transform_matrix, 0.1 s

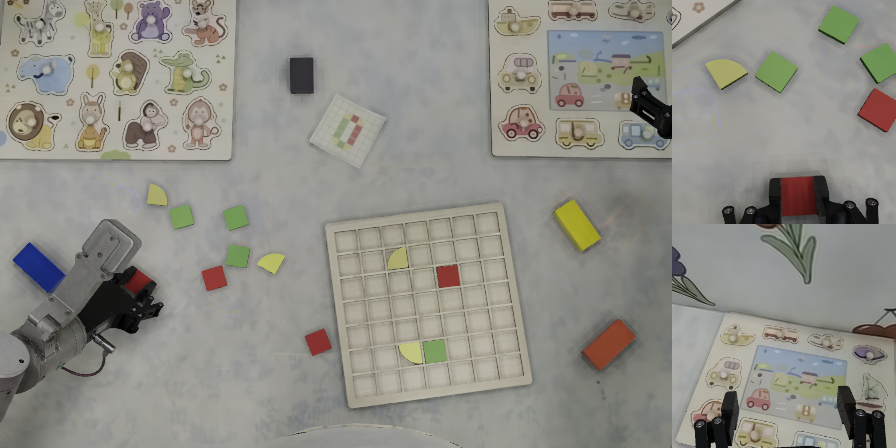R 463 -322 202, 80 23 -55, 27 -96 -1, 71. L 255 263 20, 48 -32 -82, -56 -83 0, 23. Camera 146 19 1019, 19 1 -98, 4 -100 0
right matrix: 0.528 0.275 0.804 0.463 0.146 -0.961 0.233 -0.322 0.837 -0.006 -0.547 0.202; gripper: 0.071
left matrix: 0.679 -0.559 0.476 0.255 -0.459 -0.829 -0.319 0.263 0.573 -0.002 -0.819 0.020; gripper: 0.023

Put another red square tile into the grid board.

left matrix: 0.668 -0.577 0.470 0.256 -0.474 -0.817 -0.329 0.257 0.574 -0.003 -0.819 0.038; gripper: 0.019
